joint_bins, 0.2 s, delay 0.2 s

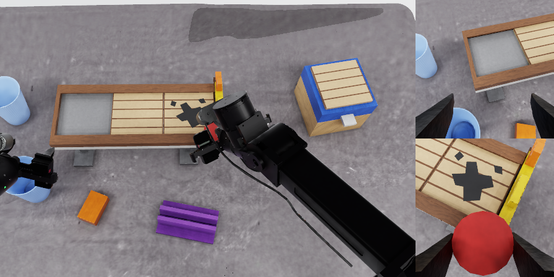R joints 35 91 77 -38 5 7, 364 -87 164, 54 25 -80, 42 -91 0, 56. L joints -3 60 59 -39 8 8, 311 263 232, 74 -21 -64, -28 -96 -1, 71. Camera -13 -14 928, 43 -6 -90, -6 -100 4

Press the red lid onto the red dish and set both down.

111 98 88 139 128 128 122 128 128 128 128 128 128 208
